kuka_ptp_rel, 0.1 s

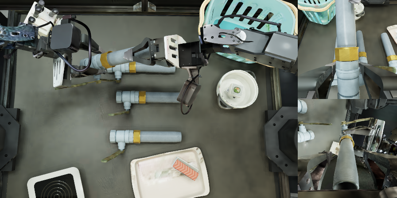R joints -31 2 22 73 29 170, 188 17 231, -1 89 -46, -21 45 87, 58. L joints 43 -10 38 -64 39 91, 191 102 180, -1 -80 -60, -100 1 1, 38. Camera 15 -5 734, 15 -2 -99, 1 -100 2

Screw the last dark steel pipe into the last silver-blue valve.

R: PTP_REL {A1 0.10, A2 -0.05, A3 0.05, A4 -0.02, A5 0.09, A6 -1.21}
R: GRIP(59.3)
L: GRIP(0.0)
